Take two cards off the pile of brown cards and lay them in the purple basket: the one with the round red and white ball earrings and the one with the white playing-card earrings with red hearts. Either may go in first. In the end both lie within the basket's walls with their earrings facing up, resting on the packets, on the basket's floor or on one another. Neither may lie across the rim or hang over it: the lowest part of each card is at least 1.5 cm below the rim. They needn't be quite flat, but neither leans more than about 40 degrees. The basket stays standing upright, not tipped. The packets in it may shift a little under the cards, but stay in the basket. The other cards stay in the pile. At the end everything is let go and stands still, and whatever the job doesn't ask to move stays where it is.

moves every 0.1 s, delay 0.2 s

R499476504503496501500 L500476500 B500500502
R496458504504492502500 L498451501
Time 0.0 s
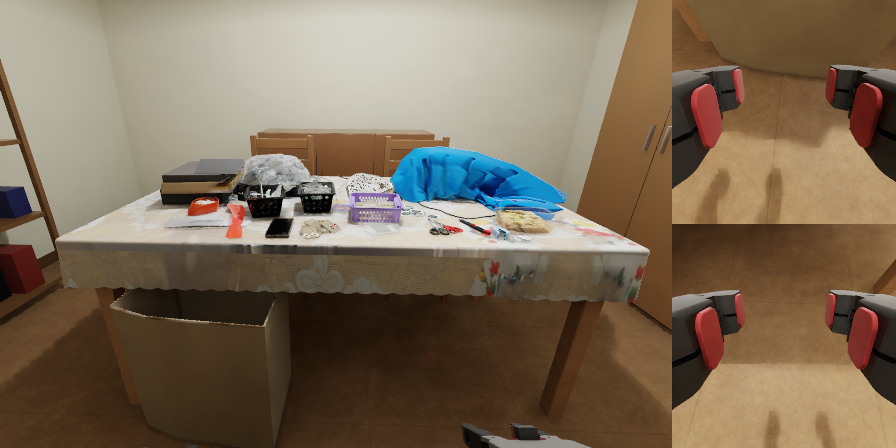C521 R602702396500568573600499500106e615642249 L389722393495570572600505503106e390644245 E500521

R497450505505491502500e546487506 L497443501
R498451505505491502500e552482508 L497444501
R500451505504492502500 L498443501
R496451505504491503500 L497445499
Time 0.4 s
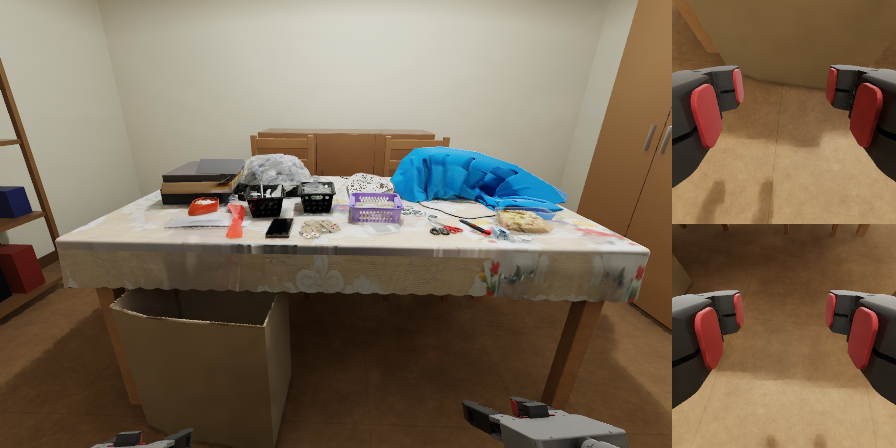C521 R600679400489560579599502512106e628638251 L389701393495570572600504503106e388644248 E500521

R497450506505491503500e545474509 L497443501
R498450507505491503500e547460504 L497443501
R498451506504491503500 L498444500
R499448506505491502500 L503442502498499499500e604442544
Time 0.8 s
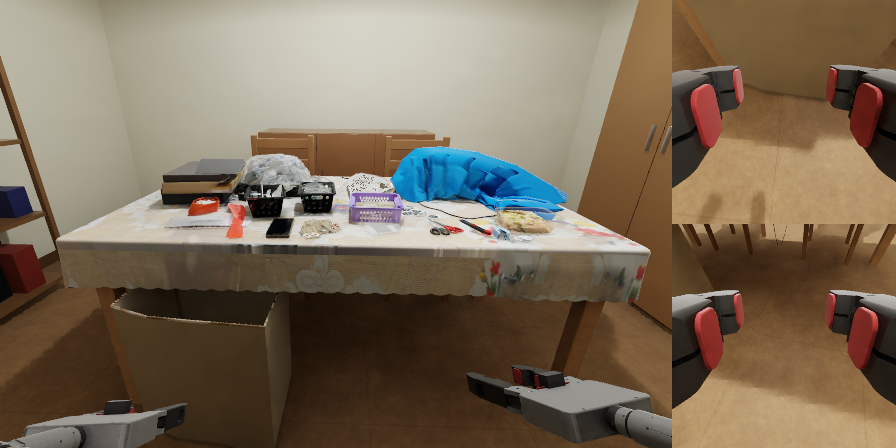C521 R600656404477553581597503525106e645626254 L387678393494570571600506502106e396638259 E500521

R498472503502495502500 L506466499499500498500e536459515
R501496499 L500487498502501500500
R499481502501497501500e521452496 L498476498499500501500
R499482501501496501500e522450497 L498476498501500500500
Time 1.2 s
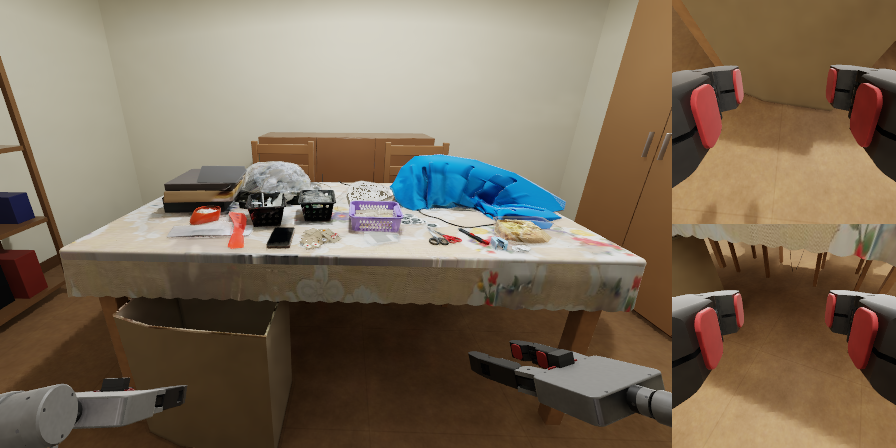C521 R599646404470548582594503533106e657612252 L389669392495570572600505502106e422630266 E500521

R501471503503495502500 L497465501500499500500
R500476504502497501500 L499475497501500501500
R500473503502495501500 L498463502499500501500
R500479502502496501500e517443504 L498475499499500500500
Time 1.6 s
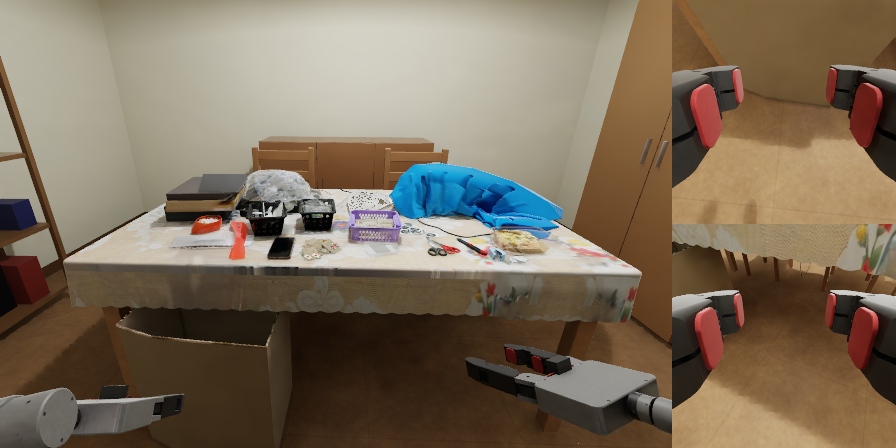C521 R595645405464545582592502539106e660602250 L384665394495569572600505502106e418629266 E500521

R504498499 L497489498503500501500
R501479503502497501500 L498476498500500501500
R499480502501497502500 L498476496500500500500
R504467506503496502500e511430517 L498462502500500500500
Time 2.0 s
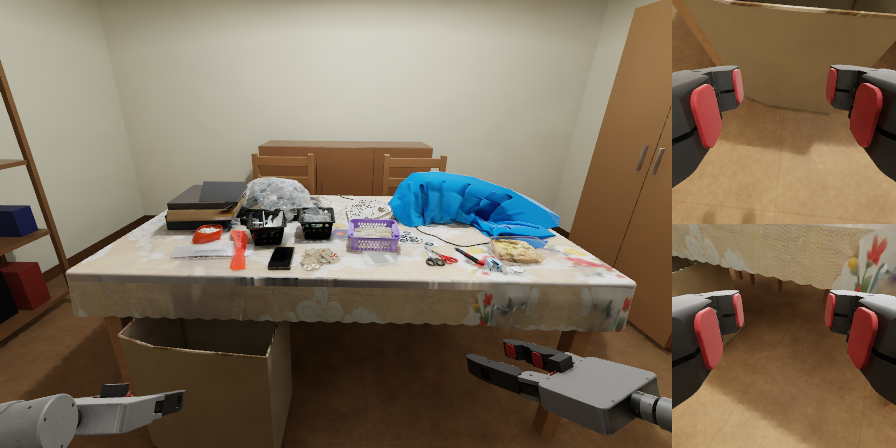C521 R600652407459543581590503544106e671595254 L391672395495571570600505501106e424633269 E500521

R500478504502496501500e507443516 L499476498
R508494501e500467507 L498486499503500501500
R504475505503497501500 L498476498500500501500
R501478504502497501500 L498476497500500500500
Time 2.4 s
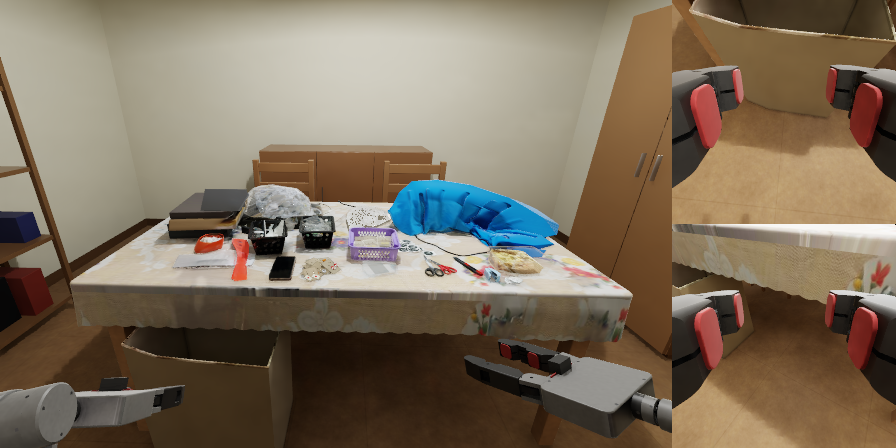C521 R603645413454537581587502548106e676581263 L393667396495570572600505502106e427629271 E500521

R502467506503495501500e499460513 L498462502500500500500
R501476505502497501500 L499475497501500501500
R502466507504495501500 L498463502500500501500
R502475505503497501500 L499475499500500500500
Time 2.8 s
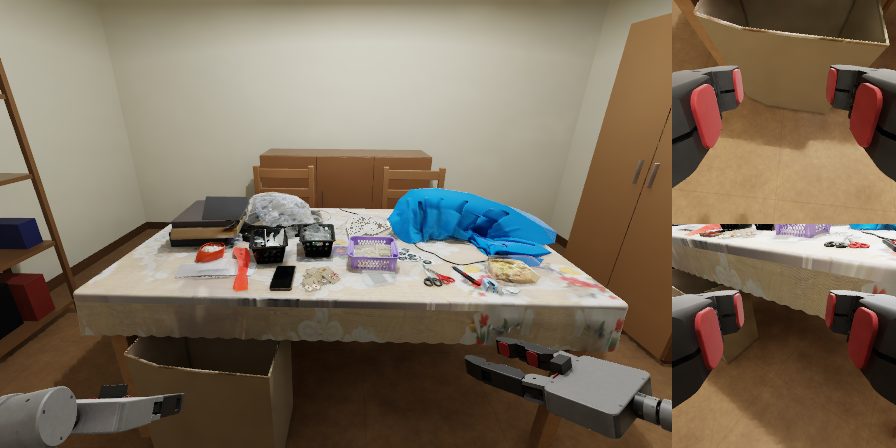C521 R598646410449534579584501554106e671579262 L388666393494569572600506502106e423630266 E500521

R501491502 L495487498503500500500
R501478505502497501500 L498476498499500501500
R501479504502496501500 L499476497500500501500
R500468506503495501500e493484508 L497465501500500501500
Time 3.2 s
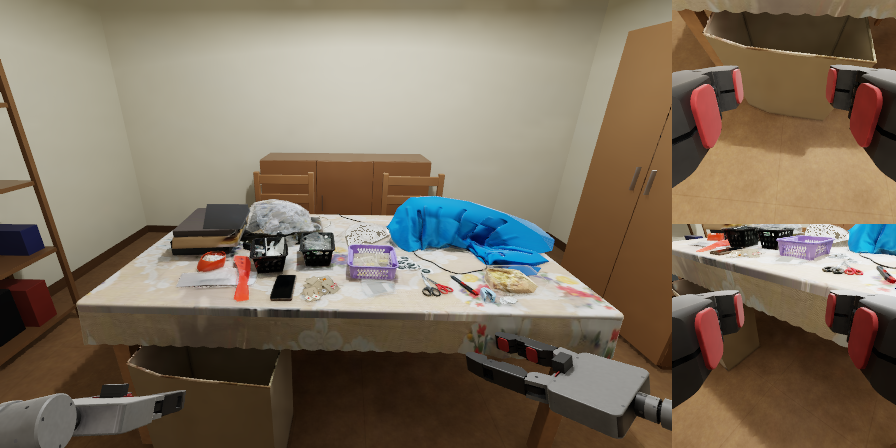C521 R596653410444531576581501559106e669584266 L387674390494572570600505502106e422634265 E500521

R501474506502497501500e492489505 L498475497501500500500
R498497499 L497488498
L499498497
R502503500e501502499 L498499498e500500505
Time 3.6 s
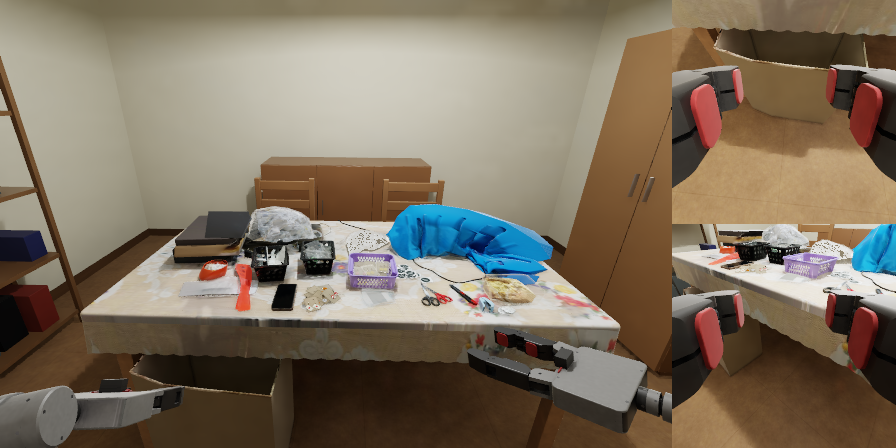C521 R602648414440527575578500562106e672585270 L393670393495569572600505502106e427633266 E500521

R502502501e502505498 L498499499e500503509
R502504500 L498499499e500503510
R502502501 Le500504508
Le500504509
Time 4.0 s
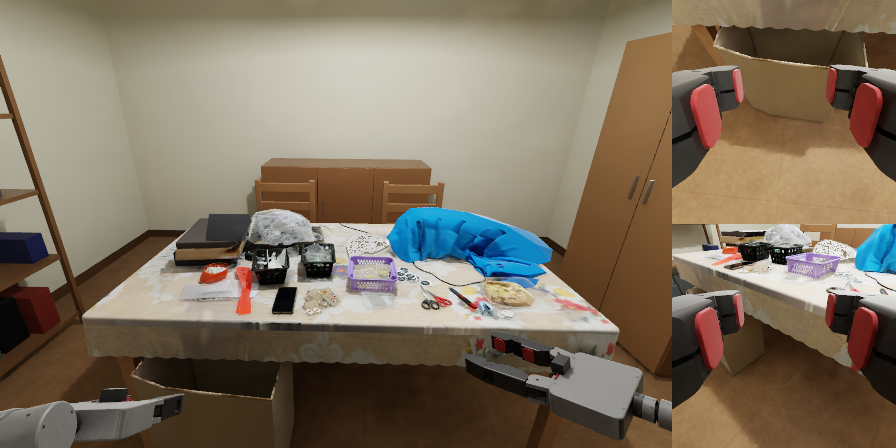C522 R598657406441527576579500561106e666594261 L389679388496569572600505501106e421640258 E500521

Le500504511
Le500505511
Le500505511
B505499505
